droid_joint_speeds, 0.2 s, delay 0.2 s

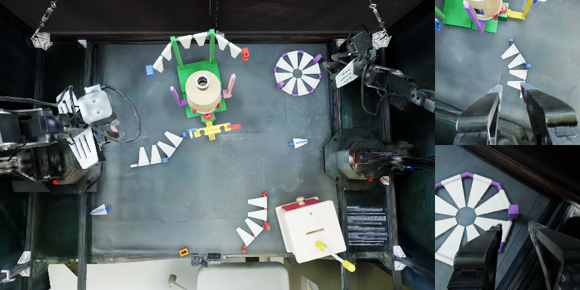R joints -93 -7 60 -84 -26 55, 326 -388 66, 59 41 -70, 58 -82 1, 31. L joints 12 -36 25 4 73 -12, 70 220 290, 15 -44 -88, -92 -38 4, 21. Camera -20 6 857, 9 -2 -100, -1 -100 2

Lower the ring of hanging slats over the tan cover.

[0.00, 0.00, 0.00, -0.01, 0.00, 0.01, 0.50, 0.00, -0.07, 0.03, -0.04, -0.01, 0.14, 0.65]
